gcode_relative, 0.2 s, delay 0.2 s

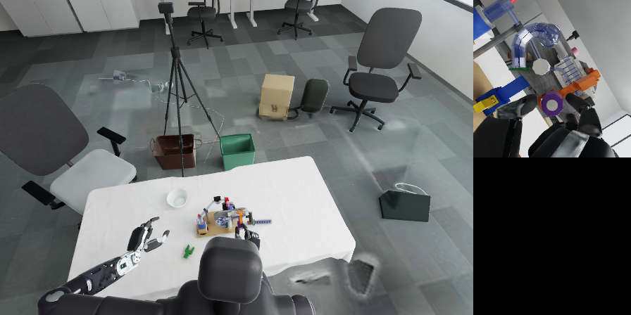R 362 -65 147, 93 34 16, 5 -53 85, 37, tips 17 12 127, 21 78 147, 6 38 86, -11 34 83, -29 33 81. L 346 270 245, 72 -58 -39, 69 54 48, 56, tips -35 -3 127, -37 81 145, -11 34 84, 6 36 82, 22 39 80. Camera -67 -34 1186, 63 -3 -78, -5 -100 0

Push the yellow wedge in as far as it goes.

T1 G91 G1 X-17.0 Y-1.2 Z0.1 A0.0 B0.0 C0.0 S45.2
T2 G91 G1 X0.0 Y0.0 Z0.0 A0.0 B0.0 C0.0 S59.2
